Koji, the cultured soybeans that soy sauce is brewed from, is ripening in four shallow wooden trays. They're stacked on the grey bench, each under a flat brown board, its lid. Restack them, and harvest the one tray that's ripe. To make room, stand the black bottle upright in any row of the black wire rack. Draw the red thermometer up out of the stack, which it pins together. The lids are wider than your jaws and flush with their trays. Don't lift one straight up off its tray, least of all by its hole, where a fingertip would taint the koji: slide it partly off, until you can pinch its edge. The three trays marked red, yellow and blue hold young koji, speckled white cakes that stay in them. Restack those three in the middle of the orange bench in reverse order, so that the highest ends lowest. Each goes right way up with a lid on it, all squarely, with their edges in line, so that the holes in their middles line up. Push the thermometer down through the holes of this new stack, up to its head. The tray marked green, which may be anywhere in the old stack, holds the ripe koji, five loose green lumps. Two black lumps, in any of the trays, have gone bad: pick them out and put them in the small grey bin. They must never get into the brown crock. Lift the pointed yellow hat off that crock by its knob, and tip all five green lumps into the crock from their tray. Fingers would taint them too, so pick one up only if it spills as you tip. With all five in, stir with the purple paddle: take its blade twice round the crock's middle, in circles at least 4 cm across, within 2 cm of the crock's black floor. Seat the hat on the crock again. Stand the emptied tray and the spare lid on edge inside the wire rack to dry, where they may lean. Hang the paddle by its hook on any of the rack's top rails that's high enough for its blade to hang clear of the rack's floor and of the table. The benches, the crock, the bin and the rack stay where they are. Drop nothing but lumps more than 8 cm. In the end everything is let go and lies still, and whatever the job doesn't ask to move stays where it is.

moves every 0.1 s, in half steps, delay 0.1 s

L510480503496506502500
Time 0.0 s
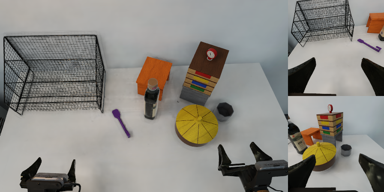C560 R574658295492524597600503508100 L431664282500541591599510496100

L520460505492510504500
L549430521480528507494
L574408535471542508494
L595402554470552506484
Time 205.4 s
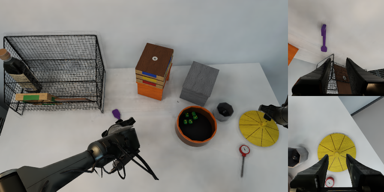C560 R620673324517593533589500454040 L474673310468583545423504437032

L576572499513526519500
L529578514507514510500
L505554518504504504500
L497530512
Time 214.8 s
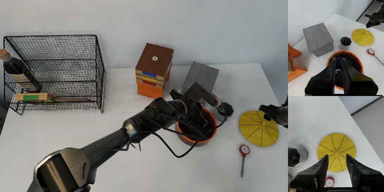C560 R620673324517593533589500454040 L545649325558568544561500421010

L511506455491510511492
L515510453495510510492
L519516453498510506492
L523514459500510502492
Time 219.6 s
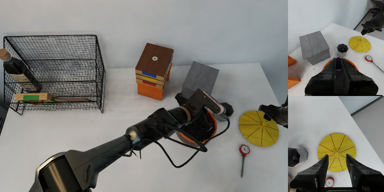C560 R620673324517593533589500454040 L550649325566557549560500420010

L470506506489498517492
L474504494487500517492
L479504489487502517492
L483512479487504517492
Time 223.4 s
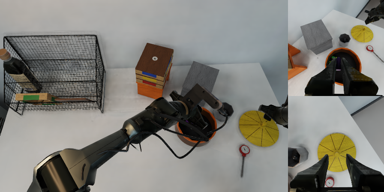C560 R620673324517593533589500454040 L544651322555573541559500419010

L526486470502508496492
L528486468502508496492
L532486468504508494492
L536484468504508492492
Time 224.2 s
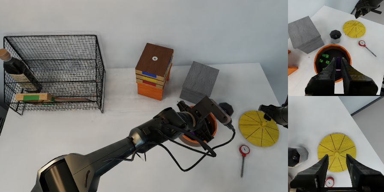C560 R620673324517593533589500454040 L550653314558573537553500415009

L532482502513502481492
L528482508513500479492
L521484513513498481492
L517484519513498481492
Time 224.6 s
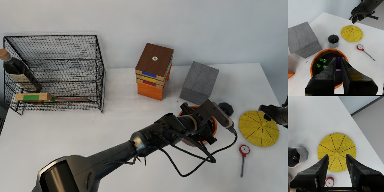C560 R620673324517593533589500454040 L553652313563567539552500415009

L511486525513496481492
L506486530513494483492
L498486536513494485492
L492486540513492487492
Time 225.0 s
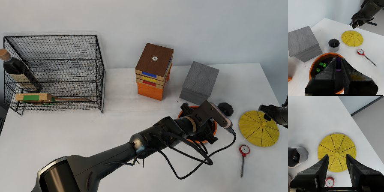C560 R620673324517593533589500454040 L554653315567560543554500416009

L485488545511492491492
L481488547508492495492
L475488549506492498492
L473490546506492502492
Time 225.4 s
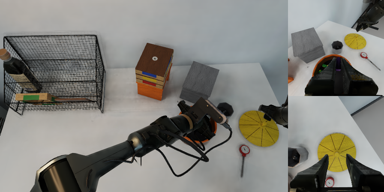C560 R620673324517593533589500454040 L553653319568557546557499418010

L471488542502494506492
L470488538500494508492
L470488532499496510492
L474488526497496510492
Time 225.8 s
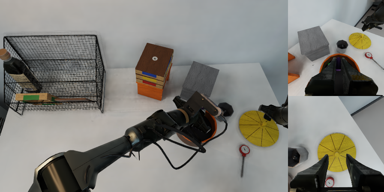C560 R620673324517593533589500454040 L549653323564560548560499420009

L477488519497498512492
L479488513495498512492
L484488507495500512492
L486488501495502512492
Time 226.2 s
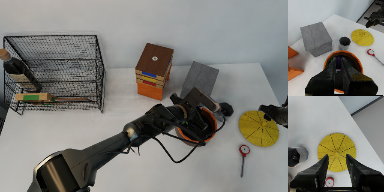C560 R620673324517593533589500454040 L546652324560566545561498421009

L490488493495504512492
L495488488497506510492
L503488482498506508492
L507488478498506506492
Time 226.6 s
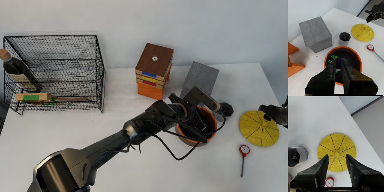C560 R620673324517593533589500454040 L544652323556572541560499420009

L516486473500508504492
L522486469502508502492
L528484470502510498492
L530484470502508496492
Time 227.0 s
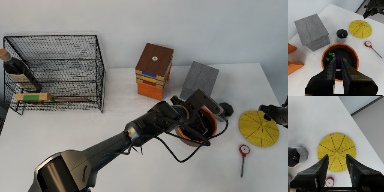C560 R620673324517593533589500454040 L545653319555574538557500418010

L534482470504508492492
L538482470507508490492
L540482476507506486492
L541482482509506483492
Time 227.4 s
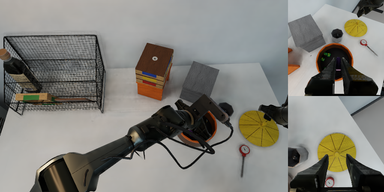C560 R620673324517593533589500454040 L548653315556574536554500416010

L539482492511504481492
L536482498513502481492
L530482504513500481492
L525482510513498481492
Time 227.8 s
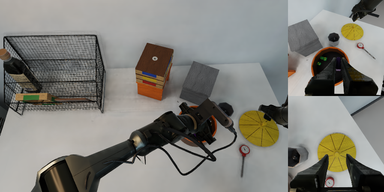C560 R620673324517593533589500454040 L552652313561569538552500415010

L519484517513498481492
L515484521513498481492
L508484529515496483492
L502486536515494485492
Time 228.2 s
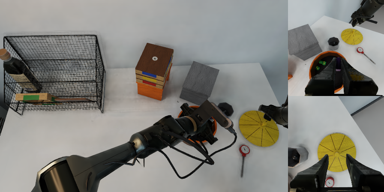C560 R620673324517593533589500454040 L554652314566563541553500415010

L496488540513494487492
L489488543513492489492
L483488547510492493492
L479488549508492495492
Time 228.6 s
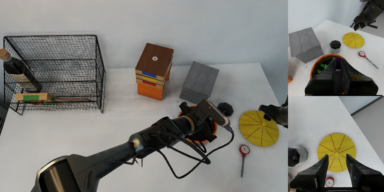C560 R620673324517593533589500454040 L554653317568558545556499417010

L475488549506492500492
L473488546506494502492
L471488540502494506492
L470490536499494510492
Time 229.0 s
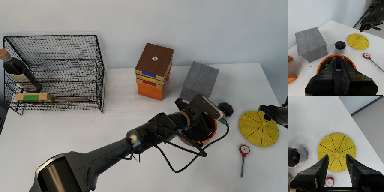C560 R620673324517593533589500454040 L551653322566558548559498419009

L472488530497496510492
L475488522497496512492
L477488517497498512492
L481488511495500512492
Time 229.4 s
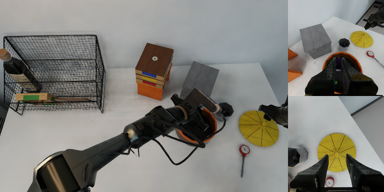C560 R620673324517593533589500454040 L547652324562563547561498421009

L484488505495500512492
L486488499495502512492
L495488492495504510492
L499488484497506510492
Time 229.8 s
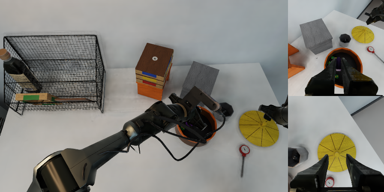C560 R620673324517593533589500454040 L545652323557570543561499421009

L505488480498506506492
L511486477500508504492
L520486471502508502492
L524484467502510500492
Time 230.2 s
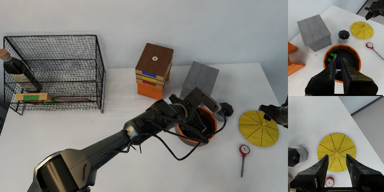C560 R620673324517593533589500454040 L544653321555573540559499419009

L528484468502508498492
L532482468502508496492
L536482470504508492492
L540480472507508488492
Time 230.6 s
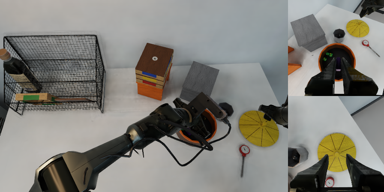C560 R620673324517593533589500454040 L547653316556574537555500417010

L539482480509506487492
L541480486511504483492
L531480492509502485492
L522482497507502488492
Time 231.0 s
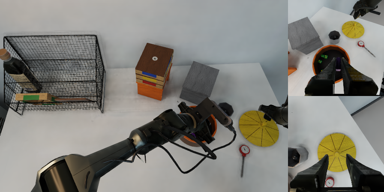C560 R620673324517593533589500454040 L551653313559572537552500415010

L516482501507500490492
L514482501504500492492
L514482501504500492492
L514482501504502492492
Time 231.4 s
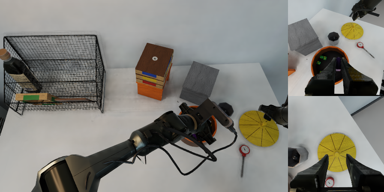C560 R620673324517593533589500454040 L551653313560571537552500415010

L512484503504500492492
L510484505504500494492
L506484504504500494492
L504486504
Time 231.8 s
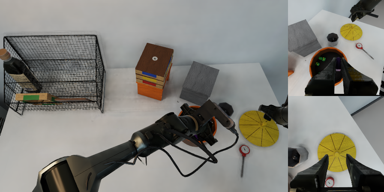C560 R620673324517593533589500454040 L553653312561570537552500415010

L502486504
L502488504
L500488504
L500490504
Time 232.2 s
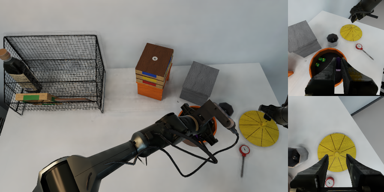C560 R620673324517593533589500454040 L553652312562569538552500415009

L500490502
L500492502
L500492502
L500492502
L500494502
L500494502
L500494502
L500494502
L500494502
L500496502
L500496502
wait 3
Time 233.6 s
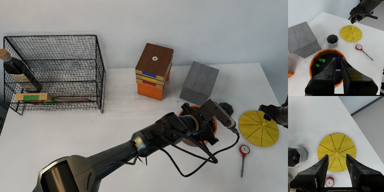C560 R620673324517593533589500454040 L553652312562568538552500415009

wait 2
L496460498502500498492
L494418496504500494492
L492384494502500494492
L488370493
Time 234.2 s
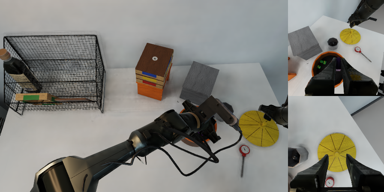C560 R620673324517593533589500454040 L554643313564566539552500414009

L463386512500494498492
L438406532500488500492
L406442556500480498492
L385470571500474498492
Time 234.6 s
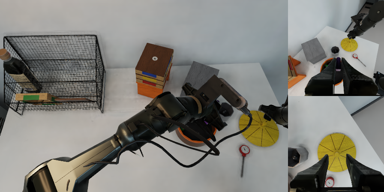C560 R620673324517593533589500454040 L548622315566562543554500416010

L373484572502470496492
L372486568504470496492
L370484558504470494492
L367482552506470492492
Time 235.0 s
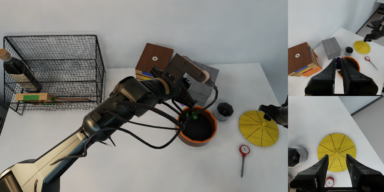C560 R620673324517593533589500454040 L527616327559559555568501427010

L363484548506470492492
L363486546506470492492
L367484552506468494492
L370484558506466494492
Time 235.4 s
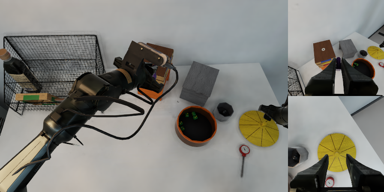C560 R620673324517593533589500454040 L503611336550554568580501440010

L377490573504466496492
L383498585500466496492
L382494589500466496492
L384490591500466496492
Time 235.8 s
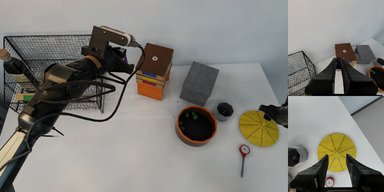C560 R620673324517593533589500454040 L481607348536549579591502458010

L381492585500468498492
L377496577500468498492
L370498568500468498492
L366498564498468498492
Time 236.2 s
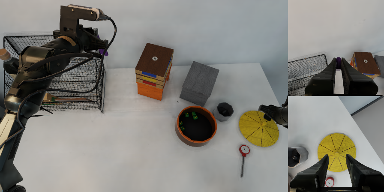C560 R620673324517593533589500454040 L460601362520545587597502477010

L362500556498470498492
L361504550498470498492
L395556550486478497492
L429606552474484498492
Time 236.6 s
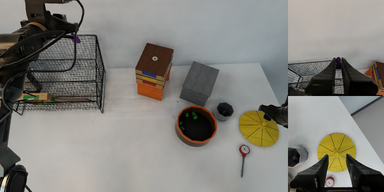C560 R620673324517593533589500454040 L437598371504542590600502495010

L459658546460490498492
L472684538452492497492
L481658515464494496492
L484626495480494499492
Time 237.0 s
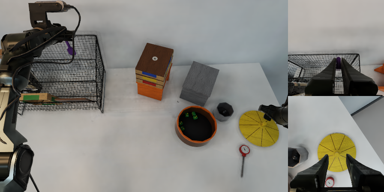C560 R620673324517593533589500454040 L430619377499557582600501500010

L491618487488496499492
L495616490492498498492
L498578494
L498542498
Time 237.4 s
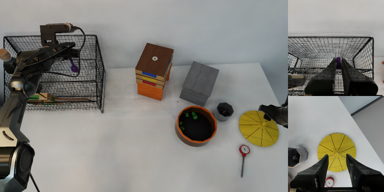C560 R620673324517593533589500454040 L428638375498564577600501502010

L500516500
L500512500
L500514498
L500514498
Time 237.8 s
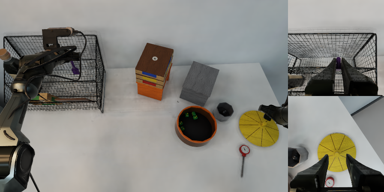C560 R620673324517593533589500454040 L428640375498564577600501502010

L500512498
L500508500
L500506500
L498504500
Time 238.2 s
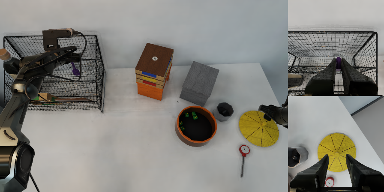C560 R620673324517593533589500454040 L428641375498564576600500502010

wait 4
L500518502496500502492
L500534502492500502492
L500534502492500500492
L500528498494500500492
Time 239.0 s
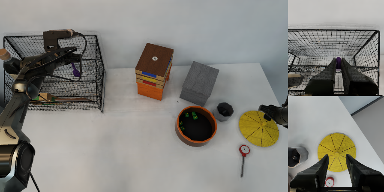C560 R620673324517593533589500454040 L428643375498566575600500502010

L500516498
L500508498
hold
hold
